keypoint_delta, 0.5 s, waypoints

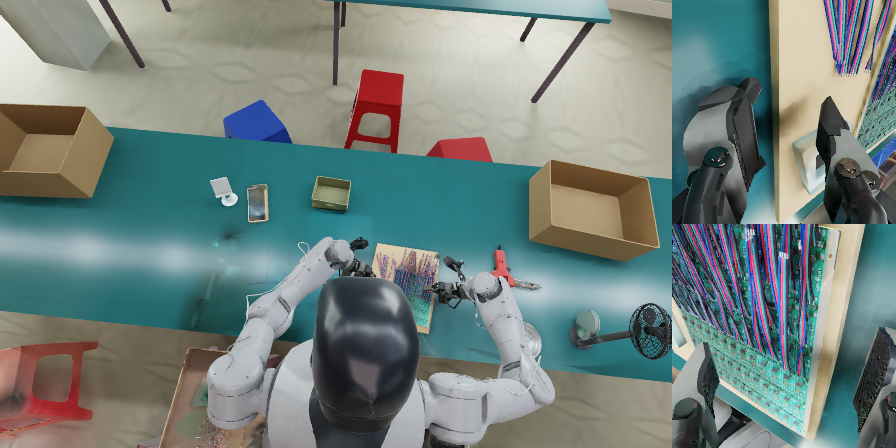R 397 1301 314, -55 82 14, 80 57 -20, 86. L 160 1313 377, 60 79 -14, 77 -61 -18, 32. Camera 1334, 2 91 42, 100 -2 0

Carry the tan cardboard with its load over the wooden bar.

R486499503503502500496497501 L515498495495502501502497500
